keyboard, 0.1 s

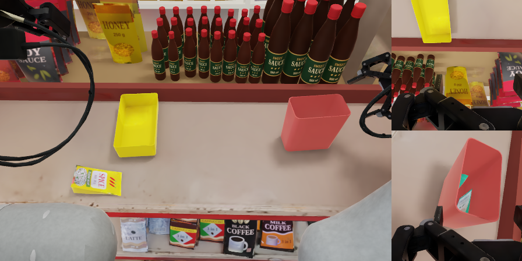R 383 531 516, -70 71 9, -25 -36 90, 88. L -286 316 458, -1 88 48, -100 -1 0, 88. Camera 716, -1 78 63, 100 2 0

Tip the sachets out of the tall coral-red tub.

R> d2 f5 w2 k3 e1 j2
